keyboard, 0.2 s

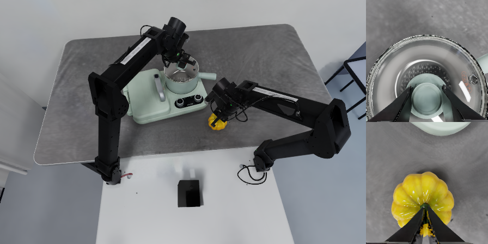R 145 743 410, -15 97 18, 68 -3 73, 3. L -20 637 620, 27 86 43, 85 -1 -52, 30. Camera 816, -2 89 46, 100 2 0

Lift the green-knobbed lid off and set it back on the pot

R> x3 L> a1 r3 x30
